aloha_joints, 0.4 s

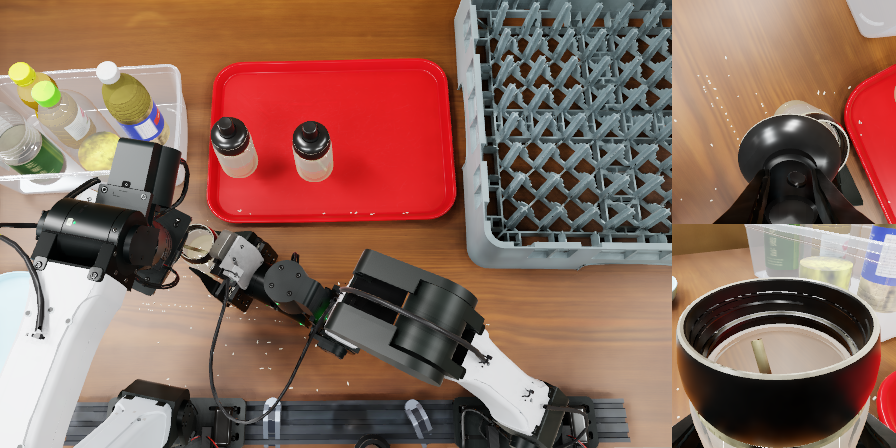R joints 62 132 49 73 2 -1, 246 213 51, 47 86 -18, 88 -48 0, 62. L joints -9 67 62 -73 -13 -75, 219 246 186, 25 17 -95, 89 -43 15, 21. Camera 18 5 889, 31 1 -95, -1 -100 -2
[-0.161, 1.171, 1.089, -1.274, -0.230, -1.306, 0.23, 1.077, 2.302, 0.849, 1.282, 0.029, -0.017, 0.66]

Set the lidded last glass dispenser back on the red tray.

[-0.156, 1.485, 1.405, -1.476, -0.011, -2.001, 0.00, 1.077, 2.302, 0.849, 1.282, 0.029, -0.017, 0.22]
